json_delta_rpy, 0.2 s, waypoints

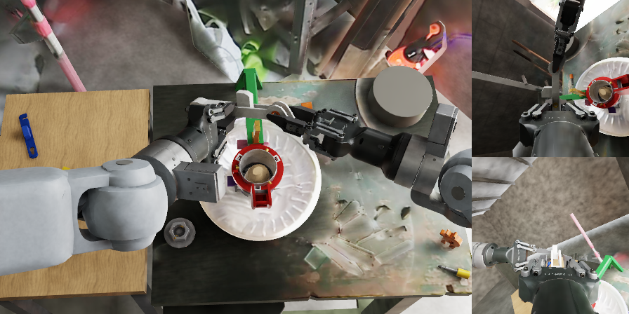R 525 32 222, 37 93 -10, 75 -36 -55, 36. L 539 101 197, 76 -36 -53, -61 -13 -78, 16. Camera 92 60 959, 43 4 -90, 8 -100 0

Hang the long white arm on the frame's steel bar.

{"right": {"position": {"x": 1.2, "y": -0.4, "z": -0.5}, "rotation": {"roll": -0.3, "pitch": -0.2, "yaw": 0.0}, "grip": 0.31}, "left": {"position": {"x": 0.0, "y": -0.1, "z": 0.1}, "rotation": {"roll": 0.0, "pitch": -0.1, "yaw": 0.0}, "grip": 0.00}}
